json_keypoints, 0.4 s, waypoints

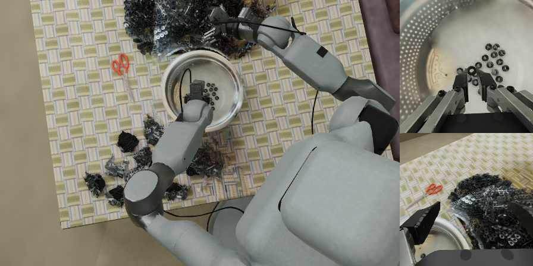R 538 -362 257, 82 13 -56, 15 -99 -1, 100. L 422 -197 47, 24 -35 -91, -83 -56 -1, 14. Camera 216 101 1482, 8 -13 -99, -82 -58 1
{"right": {"points": [439.7, -377.3, 323.2, 529.2, -302.2, 257.1, 547.3, -421.2, 256.0]}, "left": {"points": [393.0, -155.7, 156.3, 408.0, -206.5, 47.3, 435.9, -187.9, 47.6]}}

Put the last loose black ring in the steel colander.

{"right": {"points": [439.7, -377.4, 323.2, 529.2, -302.3, 257.1, 547.3, -421.3, 256.0]}, "left": {"points": [402.1, -163.5, 115.0, 422.4, -208.9, 5.3, 438.6, -197.3, 5.3]}}
